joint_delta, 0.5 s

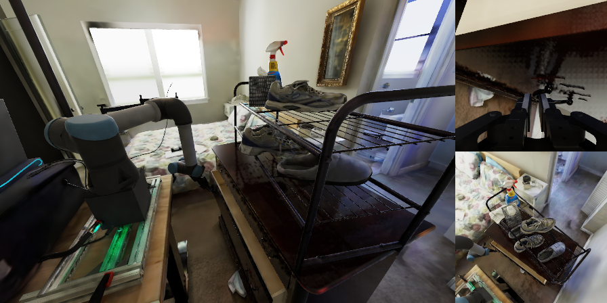R joints -128 -2 91 -157 -147 33, 346 334 -253, 54 -67 -51, 22 -47 85, 9. Camera 283 -555 442, 21 88 -43, 97 -26 -5

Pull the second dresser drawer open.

R520474534528551499499
